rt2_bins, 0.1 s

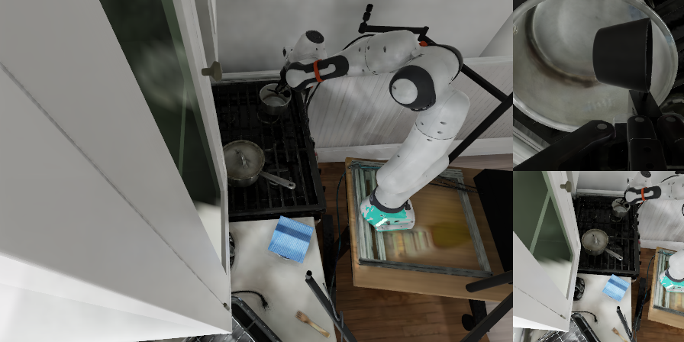R 471 -438 180, 33 -16 -93, 40 92 -1, 2. Camera 464 556 1129, 5 -51 -86, -99 -10 0

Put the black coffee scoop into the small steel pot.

0 127 126 128 127 129 127 255
